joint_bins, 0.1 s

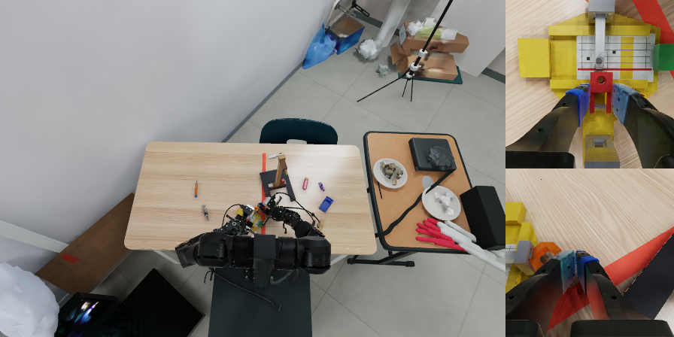R joints 26 10 -60 30 13 23 29, 310 18 20, 46 78 -43, 86 -51 0, 0. L joints -6 -37 57 94 -34 20 36, 219 73 26, 42 -26 -87, -50 -86 2, 18. Camera -160 24 1328, 46 2 -89, 4 -100 0

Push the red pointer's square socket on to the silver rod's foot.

128 128 128 128 128 128 128 0 127 129 128 128 128 128 129 0
